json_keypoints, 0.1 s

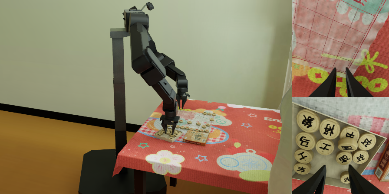R 262 -476 31, 0 1 -100, 92 -39 0, 37. L 409 -127 36, -2 -12 -99, -100 7 1, 16. Base. Camera -49 -1969 797, 11 93 -34, 99 -12 0
{"right": {"points": [261.9, -476.4, 151.4, 236.2, -464.7, 31.3, 288.7, -486.8, 31.4]}, "left": {"points": [411.0, -113.4, 154.8, 390.9, -126.0, 35.8, 426.9, -128.7, 35.5]}, "base": [0.0, 0.0, 0.000]}

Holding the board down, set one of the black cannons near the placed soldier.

{"right": {"points": [262.7, -478.4, 149.6, 237.4, -467.2, 29.5, 289.3, -489.3, 29.7]}, "left": {"points": [412.0, -113.5, 155.3, 392.0, -126.1, 36.3, 427.8, -128.7, 36.0]}}
